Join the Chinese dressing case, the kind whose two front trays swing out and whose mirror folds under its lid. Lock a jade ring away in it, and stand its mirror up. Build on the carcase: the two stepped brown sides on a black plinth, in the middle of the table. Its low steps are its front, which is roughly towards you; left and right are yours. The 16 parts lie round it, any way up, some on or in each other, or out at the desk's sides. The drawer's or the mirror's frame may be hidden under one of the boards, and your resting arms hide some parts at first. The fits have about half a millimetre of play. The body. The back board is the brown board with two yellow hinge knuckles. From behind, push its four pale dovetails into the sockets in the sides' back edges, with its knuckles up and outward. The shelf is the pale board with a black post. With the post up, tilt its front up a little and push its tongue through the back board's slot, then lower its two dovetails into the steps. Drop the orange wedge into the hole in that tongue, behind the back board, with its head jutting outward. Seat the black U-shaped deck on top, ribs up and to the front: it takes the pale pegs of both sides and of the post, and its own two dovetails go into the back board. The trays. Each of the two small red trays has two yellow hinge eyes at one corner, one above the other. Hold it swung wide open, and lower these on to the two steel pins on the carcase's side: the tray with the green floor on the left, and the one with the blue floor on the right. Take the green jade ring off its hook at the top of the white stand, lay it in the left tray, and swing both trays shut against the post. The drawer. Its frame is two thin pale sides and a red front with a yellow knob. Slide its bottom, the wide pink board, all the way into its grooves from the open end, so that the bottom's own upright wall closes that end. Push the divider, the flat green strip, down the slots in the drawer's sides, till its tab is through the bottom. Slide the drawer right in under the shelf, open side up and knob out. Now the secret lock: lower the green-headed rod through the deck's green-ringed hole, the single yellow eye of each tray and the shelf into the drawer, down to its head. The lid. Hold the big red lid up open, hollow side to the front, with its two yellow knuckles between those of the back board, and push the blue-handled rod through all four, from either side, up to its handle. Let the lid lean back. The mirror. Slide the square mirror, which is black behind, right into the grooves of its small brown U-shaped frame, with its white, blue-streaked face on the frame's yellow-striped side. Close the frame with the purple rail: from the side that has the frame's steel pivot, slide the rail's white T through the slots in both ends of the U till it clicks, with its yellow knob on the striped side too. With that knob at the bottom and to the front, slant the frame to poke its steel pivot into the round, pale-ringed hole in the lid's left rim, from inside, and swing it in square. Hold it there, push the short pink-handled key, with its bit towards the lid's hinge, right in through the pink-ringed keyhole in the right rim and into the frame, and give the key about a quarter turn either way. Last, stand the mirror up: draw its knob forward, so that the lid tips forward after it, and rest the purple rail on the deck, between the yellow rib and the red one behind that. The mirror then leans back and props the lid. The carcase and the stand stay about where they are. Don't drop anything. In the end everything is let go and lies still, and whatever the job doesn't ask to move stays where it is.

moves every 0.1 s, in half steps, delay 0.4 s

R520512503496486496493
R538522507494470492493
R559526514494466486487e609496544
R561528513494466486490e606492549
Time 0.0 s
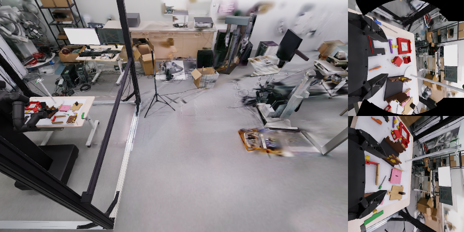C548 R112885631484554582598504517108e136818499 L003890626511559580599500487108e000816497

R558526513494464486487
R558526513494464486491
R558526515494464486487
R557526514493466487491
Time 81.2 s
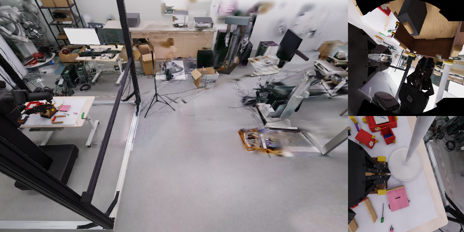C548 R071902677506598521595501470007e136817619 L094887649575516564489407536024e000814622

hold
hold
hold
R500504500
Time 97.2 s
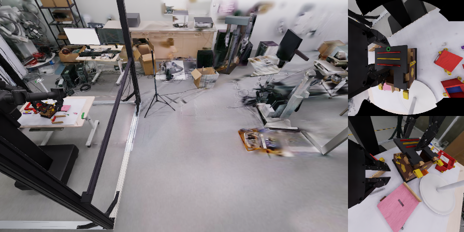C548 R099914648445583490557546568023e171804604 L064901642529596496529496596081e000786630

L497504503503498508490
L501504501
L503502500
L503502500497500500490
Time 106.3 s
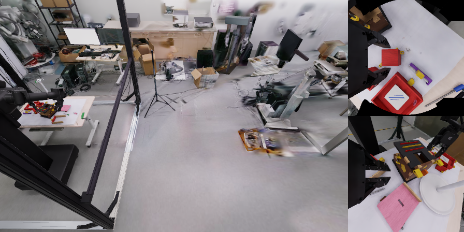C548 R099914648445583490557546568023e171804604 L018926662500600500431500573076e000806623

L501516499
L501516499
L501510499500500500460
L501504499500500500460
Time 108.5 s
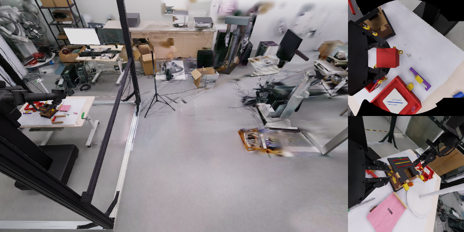C548 R088896647425566504548550572023e180800593 L022918659513599489429517568059e000802623

R465468485514506531500e501530470 L516460490480482475490
R466470483516504530500 L517460489479484473490
R463470486514506531500 L516460490479484473490
R463470486514506531500 L516462490480484475490
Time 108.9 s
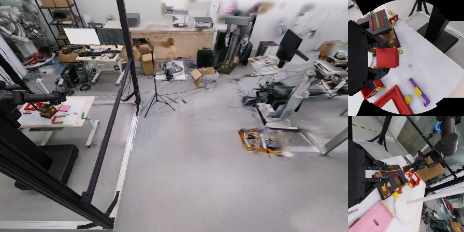C548 R080887646413546514539550577023e182802587 L027910656534591477427541555059e000801623

R460470486516506530500 L517462489480484475490
R462470487516504530500 L517462486479484473490
R462470485516504532500 L516462487477484475490
R463470489516506532500 L516464487477482475490
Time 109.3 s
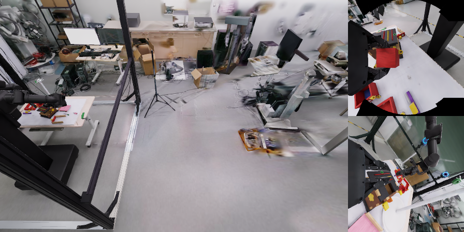C548 R072879644405523522531549581023e180809583 L032902653554578469433562540059e000801622

R462470487516506530500 L518464487479484473490
R460468489516506530500 L520464483479484473490
R460468489516504530500 L517464486479484476490
R476484493509502517500 L517462486477484475490
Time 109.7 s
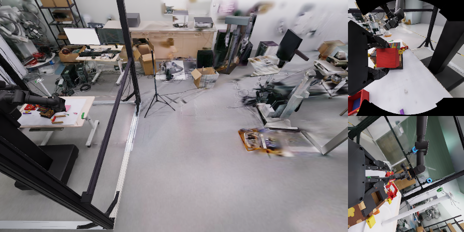C548 R065872642404498527524545586023e174819581 L036893650571561465443579522059e000802621

R494498500503502506500e487516487 L518462487479484473490
R504500504e499506490 L518464487479484473490
L517464486477484475490
L517464486477484475490
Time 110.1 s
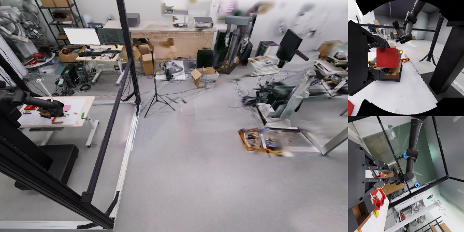C548 R058866639407478529518540590023e167829580 L041884646586537465461592501059e000806620

L517462486477484472490
L517464486477484472490
L517464486479484473490
L508480491487492484490
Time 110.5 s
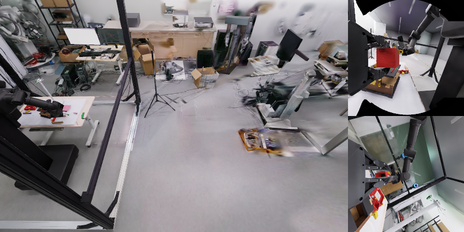C548 R058866640407477529519540590023e165830579 L045877644594517470478596485059e000810617

L506480491487494487490
L511474494486490483490
L511476489486490483490
L504488493491494492490
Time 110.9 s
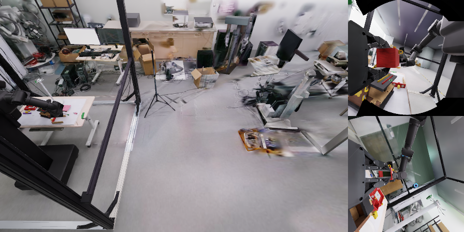C548 R058866640407477529519540590023e165830579 L049870641598497478497595470059e000814614

L503490497493496493490
L503486497493496490490
L506486494493494490490
L507486496493494490490
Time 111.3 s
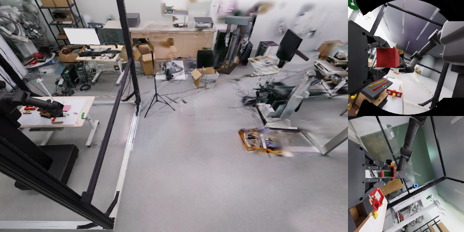C548 R058866640407477529519540590023e165830579 L051866640598486484507593463059e000817612

L503488494493494490490
L504486496493494490490
L501490499496498496490
hold
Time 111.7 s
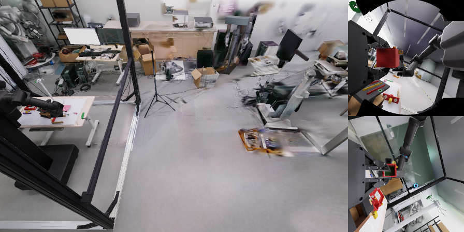C548 R058866640407477529519540590023e165830579 L052864639597479488514590459059e000818610

hold
hold
hold
R484496504
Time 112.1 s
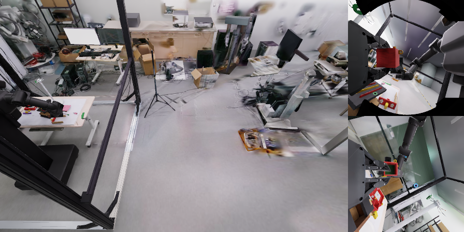C548 R058866640407477529519540590023e165831579 L053862639596475491519588456059e000819609

R473494507
R472490509500502500500
R477490509
R483492506
R484494504
R486494503
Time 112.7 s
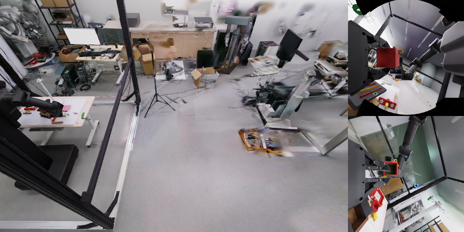C548 R054865641407478530519540590023e164831580 L053862639596475491519588456059e000819609

R484494504
R486494506
R487494504
R494496503500500500477
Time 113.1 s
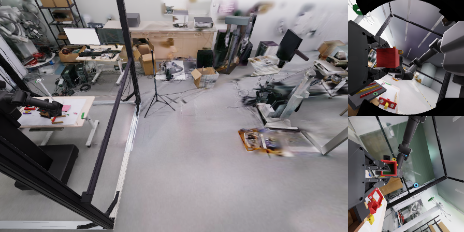C548 R051864642407478530520540590023e163832581 L053862639596475491519588456059e000819609

R497498500500500500477
R499498501500500500485
R499498501500500500495
R500498500500500500495
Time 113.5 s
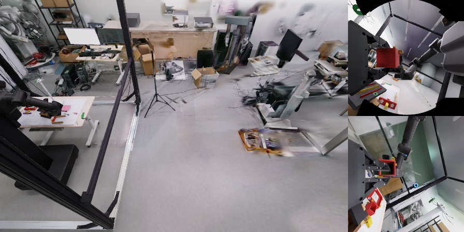C548 R049864643407478530519540590016e162832581 L053862639596475491519588456059e000819609

R500498500499500501495
hold
hold
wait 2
L500502500500500500517
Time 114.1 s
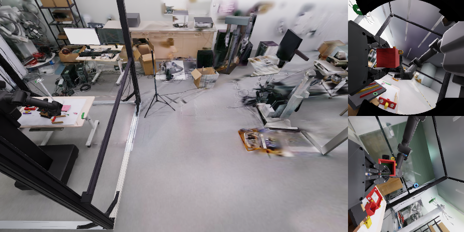C548 R049864643407478530519540590006e162832581 L053862639596475491519588456059e000819609

L500500500500500500517
L500500500500500500515
L500500497500500500508
hold
hold
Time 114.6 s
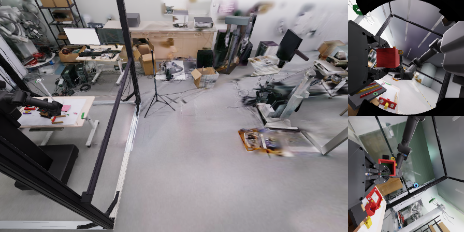C548 R049863643407477530519540589006e162832581 L053862639596475491519588457067e000819609

hold
hold
L470506499
L442512499
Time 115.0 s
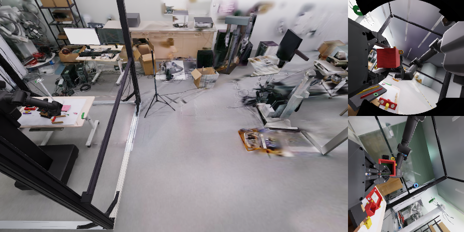C548 R049863642407477530519540589006e162832581 L053861639596475491519588457075e000819609

L436496485
L445474470
L463472475
R484508504500500492495 L467470473
R468516510500500483495 L462462465
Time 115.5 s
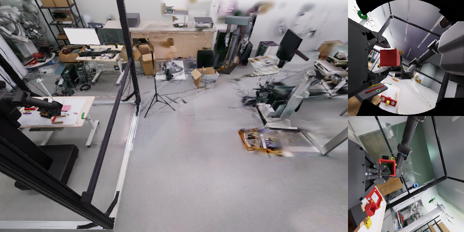C548 R049863643407477530519540589006e162832582 L044862637596475491519588457075e000817607

R470510510500498486495 L462468470
R468512510500498480495 L465466470
R459524513499498473495 L460460463
R463514511499498479495 L463468469
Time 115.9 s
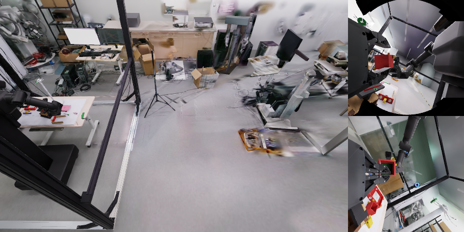C548 R046866644406483531522539589006e162832583 L036856631596475491519588457075e000812601

R475518511500498475495 L483484486
R479530507498498467495 L499494496
R486530511498498465495
R487530510498498465495
